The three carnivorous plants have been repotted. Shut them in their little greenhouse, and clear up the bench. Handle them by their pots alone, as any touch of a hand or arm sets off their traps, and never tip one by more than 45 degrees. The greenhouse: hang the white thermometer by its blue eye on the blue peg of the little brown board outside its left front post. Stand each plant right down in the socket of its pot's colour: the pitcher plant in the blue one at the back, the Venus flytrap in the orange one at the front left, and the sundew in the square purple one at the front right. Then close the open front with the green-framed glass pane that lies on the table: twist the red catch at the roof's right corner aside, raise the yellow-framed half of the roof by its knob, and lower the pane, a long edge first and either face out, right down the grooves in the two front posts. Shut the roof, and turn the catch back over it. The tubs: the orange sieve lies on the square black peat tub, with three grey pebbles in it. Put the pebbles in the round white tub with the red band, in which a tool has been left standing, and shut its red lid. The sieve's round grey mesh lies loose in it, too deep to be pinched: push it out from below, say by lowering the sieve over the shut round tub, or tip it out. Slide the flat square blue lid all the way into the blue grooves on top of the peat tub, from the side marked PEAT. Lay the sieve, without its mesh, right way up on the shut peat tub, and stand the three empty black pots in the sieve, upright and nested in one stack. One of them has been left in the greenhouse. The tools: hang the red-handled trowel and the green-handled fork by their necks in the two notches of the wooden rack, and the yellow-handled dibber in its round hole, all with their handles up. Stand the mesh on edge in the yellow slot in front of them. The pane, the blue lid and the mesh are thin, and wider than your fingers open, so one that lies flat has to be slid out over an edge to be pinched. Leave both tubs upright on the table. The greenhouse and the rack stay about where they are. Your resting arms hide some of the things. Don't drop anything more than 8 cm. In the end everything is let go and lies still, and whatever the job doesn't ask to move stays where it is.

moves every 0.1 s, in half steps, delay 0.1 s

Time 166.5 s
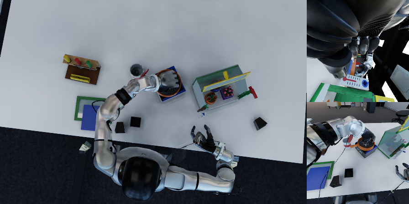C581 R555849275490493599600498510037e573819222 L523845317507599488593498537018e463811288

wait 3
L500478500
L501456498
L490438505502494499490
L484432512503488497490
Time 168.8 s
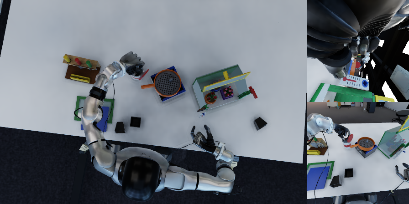C581 R555849275490493599600498510037e573819222 L489844336521596482563501577018e447811286

L501498502502500499514
L501498502501498498514
L499498502501498498510
hold
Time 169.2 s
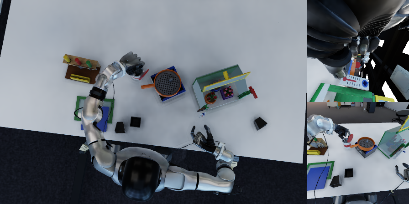C581 R555849275490493599600498510037e573819222 L489844337521596482563501578023e447812286

hold
hold
hold
hold
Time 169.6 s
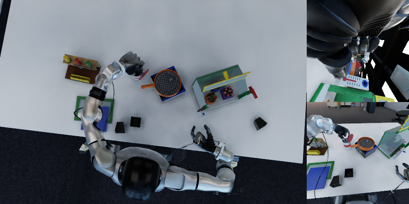C581 R555849275490493599600498510037e573819222 L488844337522596482562500578023e447812286

hold
hold
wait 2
L497482503
L494462505
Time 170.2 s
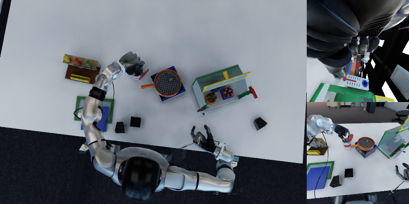C581 R555849275490493599600498510037e573819222 L489844337522596482563500578023e447811286

L494448507
L496446505
L520438497498504499500
L541430489498508499500
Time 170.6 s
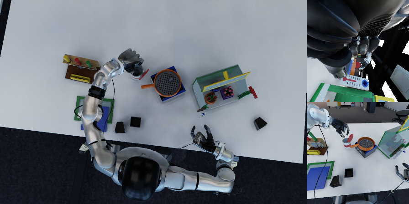C581 R555849275490493599600498510037e573819222 L488835338521596482563500578023e448807286

L561438482498512501506
L571450479498512501506
L586478475499516502506
L593498475501516502500
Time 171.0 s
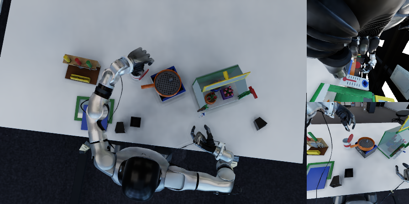C581 R555849275490493599600498510037e573819222 L500825334520596480569501572027e455803287

L593524475502516501500
L583538480504512501500
L570544483504508501500
L553542488504504501500
